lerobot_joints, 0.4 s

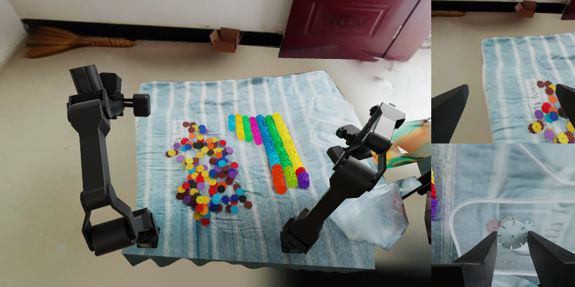R joints -39 105 83 -70 0 -58, 258 -437 97, -2 2 -100, 32 -95 -3, 27. L joints 19 68 74 -46 16 13, 333 296 300, 78 -2 -63, -2 -100 1, 86. Camera -184 8 862, 55 2 -83, 3 -100 0
{"right_j1.pos": -38.9, "right_j2.pos": 105.2, "right_j3.pos": 83.1, "right_j4.pos": -69.8, "right_j5.pos": -0.3, "right_j6.pos": -57.7, "right_grip.pos": 31, "left_j1.pos": 19.0, "left_j2.pos": 68.1, "left_j3.pos": 73.8, "left_j4.pos": -46.5, "left_j5.pos": 15.9, "left_j6.pos": 13.0, "left_grip.pos": 100}

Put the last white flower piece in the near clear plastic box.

{"right_j1.pos": -43.9, "right_j2.pos": 113.1, "right_j3.pos": 77.9, "right_j4.pos": -56.6, "right_j5.pos": 0.2, "right_j6.pos": -61.1, "right_grip.pos": 25, "left_j1.pos": 19.0, "left_j2.pos": 68.1, "left_j3.pos": 73.8, "left_j4.pos": -46.5, "left_j5.pos": 15.9, "left_j6.pos": 13.0, "left_grip.pos": 100}
